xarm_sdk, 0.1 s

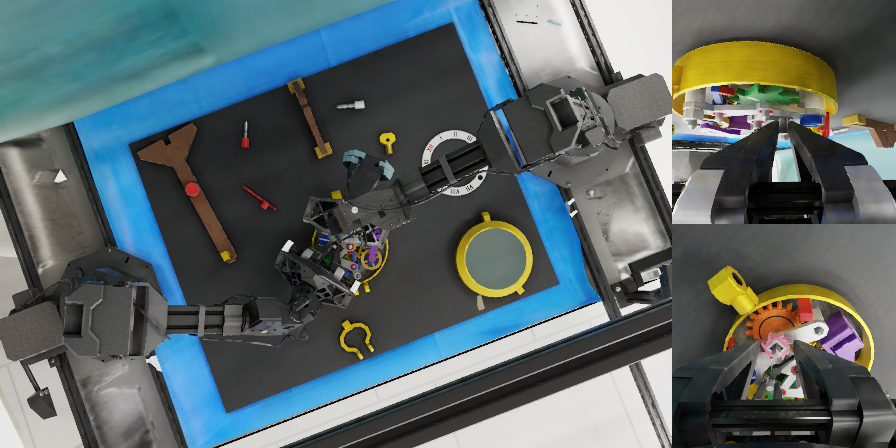R -22 -5 60, 1 0 -100, -64 -76 -1, 25. L -56 35 60, 41 -53 -74, 78 62 0, 7. Camera -108 43 1361, 7 -2 -100, -35 -94 0
right.set_servo_cartesian([-21.6, -4.9, 59.8, -179.4, -0.4, -40.1])
right.set_gripper_position(375)
left.set_servo_cartesian([-55.5, 34.8, 59.6, -179.7, 42.2, 128.5])
left.set_gripper_position(105)

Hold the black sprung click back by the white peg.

right.set_servo_cartesian([-21.6, -4.6, 57.7, -179.4, -0.5, -40.1])
right.set_gripper_position(574)
left.set_servo_cartesian([-55.6, 35.0, 59.5, -179.7, 42.3, 128.5])
left.set_gripper_position(302)
